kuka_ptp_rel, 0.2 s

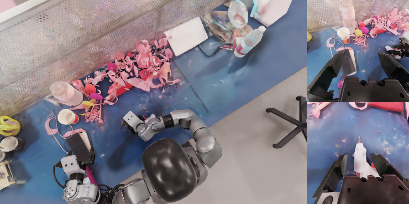R joints -62 -12 64 0 98 28 -73, 258 54 30, 53 16 -83, 30 -95 0, 57. L joints -6 48 55 -42 2 86 -81, 225 292 189, 78 -26 -57, -30 -95 2, 82. Camera 116 16 952, 20 -10 -98, -47 -88 0

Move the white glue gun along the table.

R: PTP_REL {A1 2.42, A2 1.40, A3 -2.31, A4 1.54, A5 -3.48, A6 2.41, A7 1.31}
R: GRIP(51.8)
